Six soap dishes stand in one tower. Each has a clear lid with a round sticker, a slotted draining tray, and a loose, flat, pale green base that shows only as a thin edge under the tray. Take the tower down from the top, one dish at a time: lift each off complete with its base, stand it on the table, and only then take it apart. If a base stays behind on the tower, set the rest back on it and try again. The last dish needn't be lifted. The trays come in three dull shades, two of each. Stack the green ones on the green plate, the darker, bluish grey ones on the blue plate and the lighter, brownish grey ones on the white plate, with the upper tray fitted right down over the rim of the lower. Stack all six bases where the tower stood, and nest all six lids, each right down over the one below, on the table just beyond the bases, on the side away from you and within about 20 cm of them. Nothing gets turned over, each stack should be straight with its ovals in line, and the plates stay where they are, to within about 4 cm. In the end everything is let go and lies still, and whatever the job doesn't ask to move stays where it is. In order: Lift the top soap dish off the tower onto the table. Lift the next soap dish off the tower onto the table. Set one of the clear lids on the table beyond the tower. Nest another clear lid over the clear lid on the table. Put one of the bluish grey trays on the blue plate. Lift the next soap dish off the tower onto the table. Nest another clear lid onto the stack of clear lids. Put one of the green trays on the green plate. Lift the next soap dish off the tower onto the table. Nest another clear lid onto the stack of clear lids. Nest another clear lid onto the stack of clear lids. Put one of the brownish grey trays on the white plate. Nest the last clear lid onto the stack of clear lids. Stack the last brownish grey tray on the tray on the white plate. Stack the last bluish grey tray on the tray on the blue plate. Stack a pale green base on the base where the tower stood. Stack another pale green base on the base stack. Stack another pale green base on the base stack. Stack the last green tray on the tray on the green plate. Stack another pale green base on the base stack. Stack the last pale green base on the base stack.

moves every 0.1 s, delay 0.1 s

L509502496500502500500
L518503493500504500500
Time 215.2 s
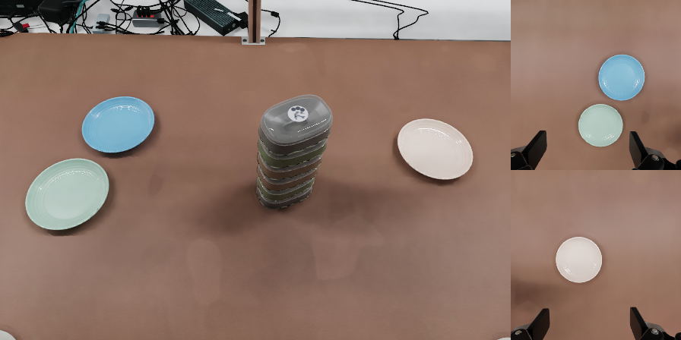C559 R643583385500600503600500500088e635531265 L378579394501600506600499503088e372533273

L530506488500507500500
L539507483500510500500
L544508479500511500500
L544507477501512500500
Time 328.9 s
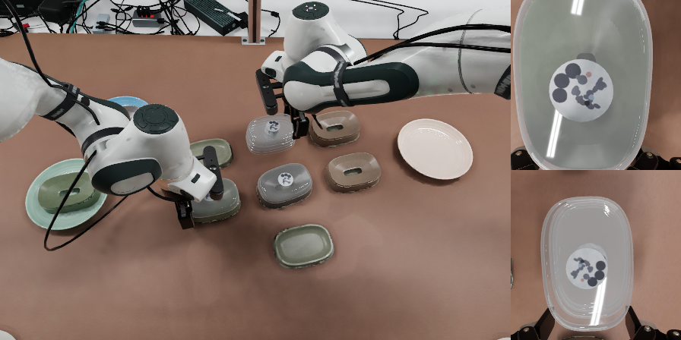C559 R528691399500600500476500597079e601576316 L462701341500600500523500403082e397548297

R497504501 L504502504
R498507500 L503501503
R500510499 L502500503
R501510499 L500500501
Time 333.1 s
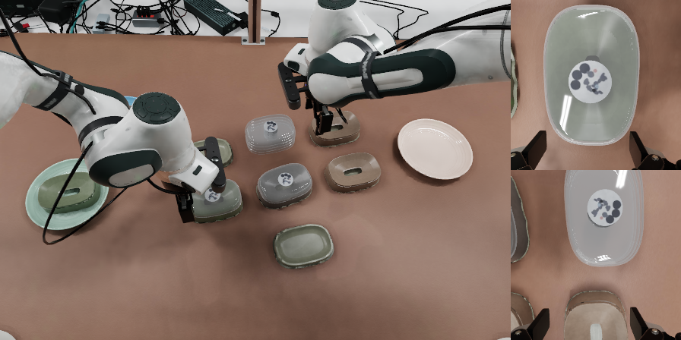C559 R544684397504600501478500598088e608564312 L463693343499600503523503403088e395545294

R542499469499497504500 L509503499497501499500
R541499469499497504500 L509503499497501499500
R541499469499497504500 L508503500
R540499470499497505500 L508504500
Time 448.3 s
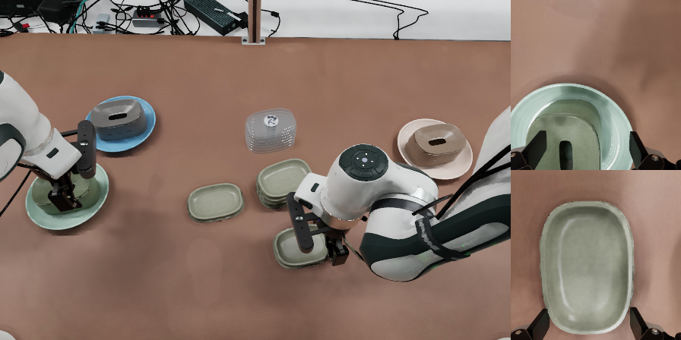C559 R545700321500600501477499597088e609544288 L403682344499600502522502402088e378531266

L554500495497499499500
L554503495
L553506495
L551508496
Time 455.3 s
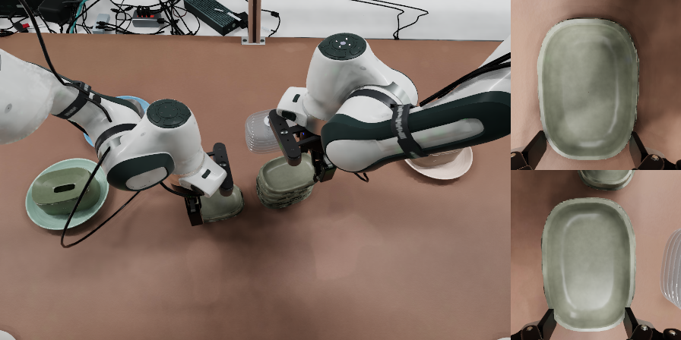C559 R536677360500600501465499594076e613546295 L468701343500600499522499402088e400550298

R493516509499496500490 L498496499
R494516504499496500490 L498497498
R494515502499496501490 L498499497
R494514502499496501490 L498500497
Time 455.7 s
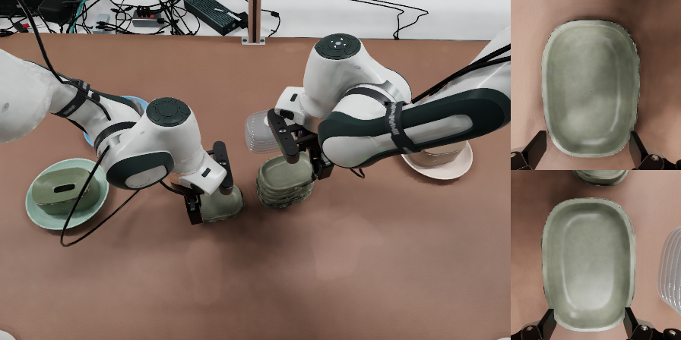C559 R536680362501600500464500593076e613549299 L467700344500600500522500402088e400550298

R494514502500496501490 L498501496
R494514502500496501490 L499501497
R493512503501497501490
R492509503501497502490
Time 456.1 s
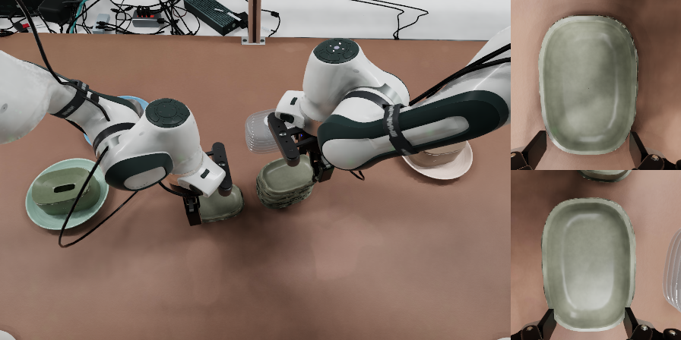C559 R537683361502600499463501593076e612550300 L467700343500600499522499402088e400550297

R492507503501497502490
R492506503501497502490
R493506503501497502490
R493506503501497502490
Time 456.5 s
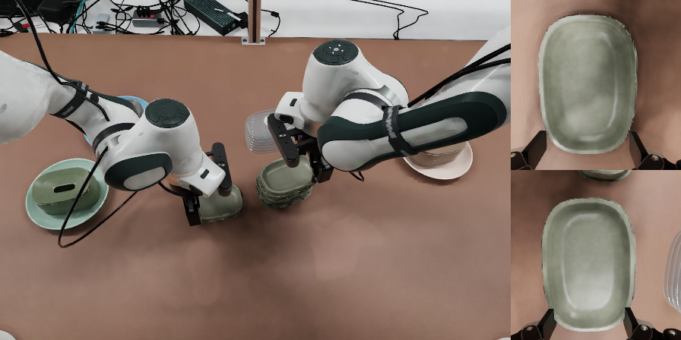C559 R536683361501600500463501593076e612550300 L467700343500600499521499402088e399549297

R494506502500497501490
R496505501
R497503501
R498500501
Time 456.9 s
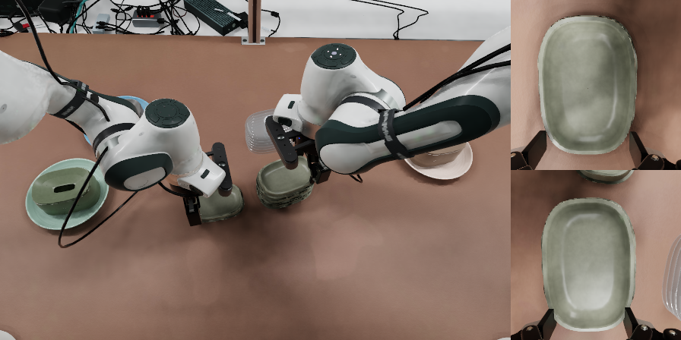C559 R535685362501600500461500592076e611551300 L467700343500600499522499402088e399549297

hold
hold
hold
hold
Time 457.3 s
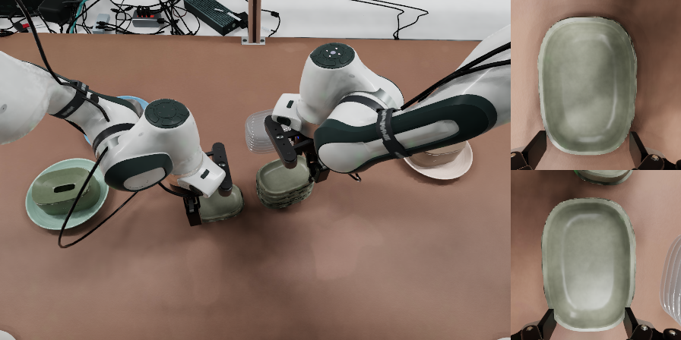C559 R535685362500600500460500592076e611551301 L467700343500600499522499402088e399549297

R501499498
R501499498
R501499498
R501499498
R501499498
R501499498
R501499498
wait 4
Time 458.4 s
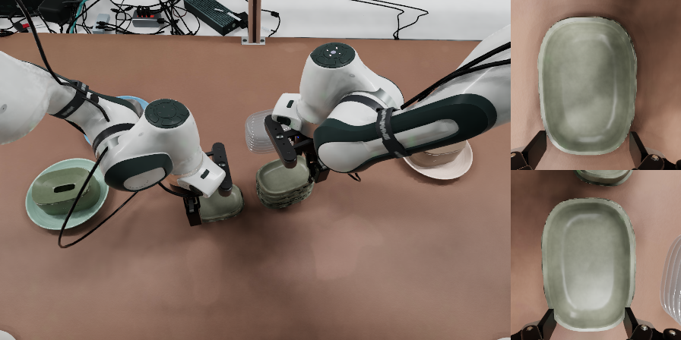C559 R534685362500600500461500592075e611551301 L467700343500600499522499402088e399549297

R501499499500500500514 L500500500500500500480
R501499499500500500513 L500500500500500500480
R501499499500500500513 L500500500500500500481
L500501500500500500493
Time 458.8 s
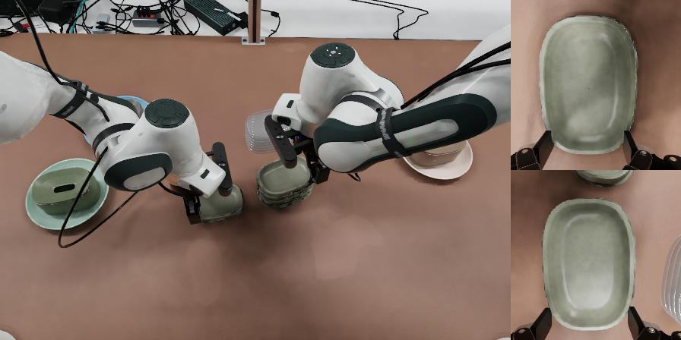C559 R534685362500600500461500592086e611551301 L467700343500600500522500402076e399549297

R509495501 L499491499500500500493
R517491503 L498482498500500500493
R526483506 L499469499500499500465
R532476506 L500458498
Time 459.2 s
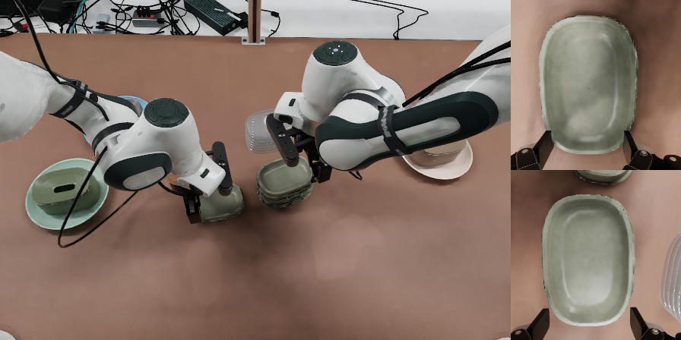C559 R536684363500600499461501592088e612551300 L467699343501600500522500402076e399549296

R538474504 L502450498499498501490
R542475503 L504447497499498502490
R545479501 L513451499499498502490
R546483501 L522457501499498501490
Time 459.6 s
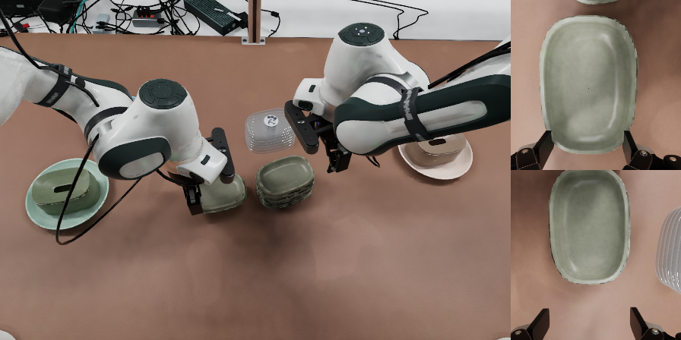C559 R546678367499600499461501592088e617546297 L469686344501600501526501403076e396544291

R547486501 L533468504498497500490
R546487501 L542477506498496500490
R545488502 L548486507497496501490
R545488503 L553493507496496501490
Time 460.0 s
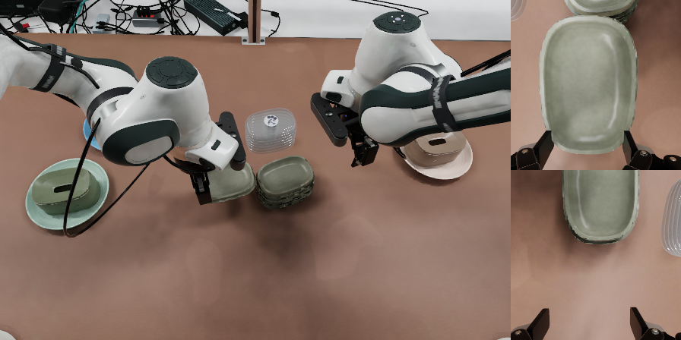C559 R559674368500600498461501592088e621542292 L475676345501600503528503404076e396542287

R544489503 L556499509496496501490
R544490504 L557504511496495501490
R544491504 L556506514497495501490
R544491505 L554505516498496501490
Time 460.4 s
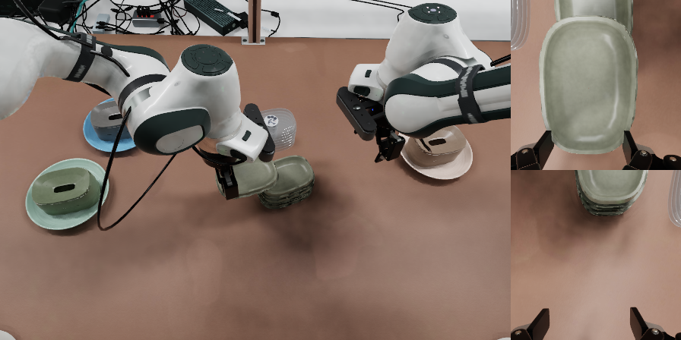C559 R572672370500600498461502592088e625539288 L489673346501600501533501405075e401546291

R545492506 L553505517499496502490
R545493507 L552503517499496502490
R533495505 L539504514499497503490
R529496504 L534507512499498503490
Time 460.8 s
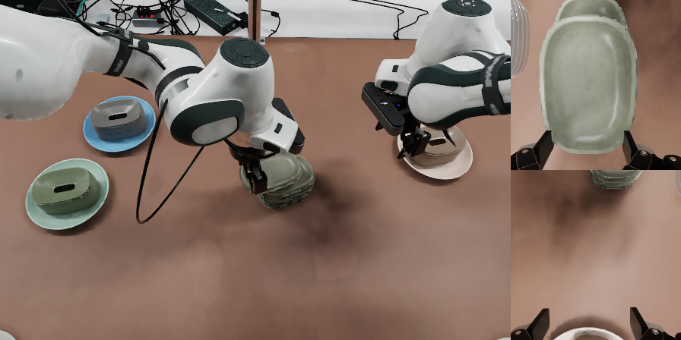C559 R585670372500600497461502592088e628537285 L503672349502600500537499407075e408553295

R525496504 L527510511
R524497504503500500500 L525511510
R519497504503500500500 L519510509
R517497504503500500500 L514512507
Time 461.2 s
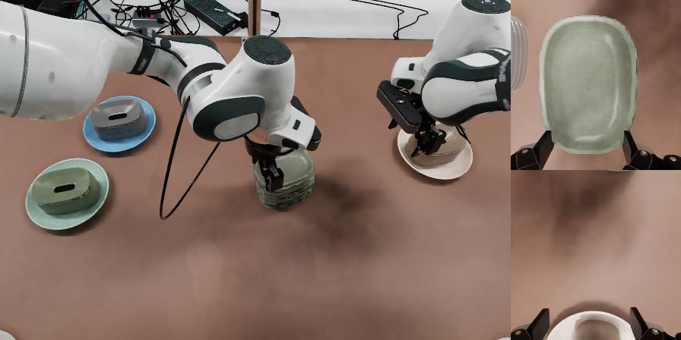C559 R593670373500600497461503592088e629537284 L510674351502600500538499408075e412558298

R515497504503500500500 L509513505
R514497504503500500500 L505514504
R514497504503501500500 L504513504
R512497503503501500500 L505511504
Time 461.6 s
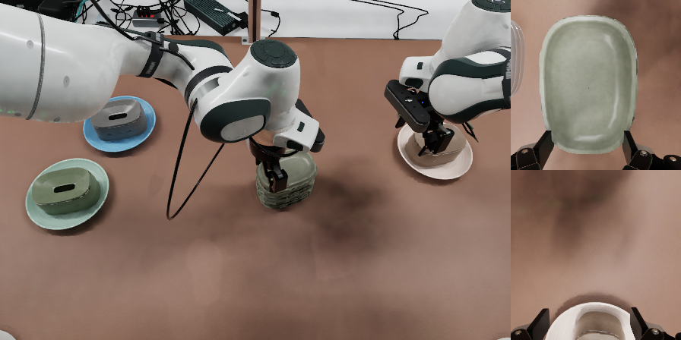C559 R597670373500600497461503592088e630536283 L511676351501600499539499408075e414560299

R509497502504500500500 L505512503
R506497502504500500500 L506512503
R504497501503500500500 L506513503
R503497501503500500500 L506511503
